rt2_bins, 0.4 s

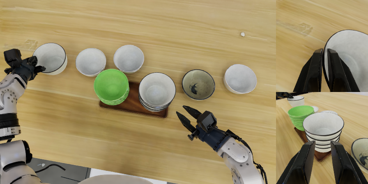R 268 -127 146, 61 73 -33, 76 -65 -2, 23. L 389 383 98, 82 19 -54, 34 -92 19, 7. Camera 123 -20 693, 32 5 -95, 15 -99 0

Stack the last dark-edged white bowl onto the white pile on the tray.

0 128 128 128 128 128 128 183 128 128 128 128 128 128 255
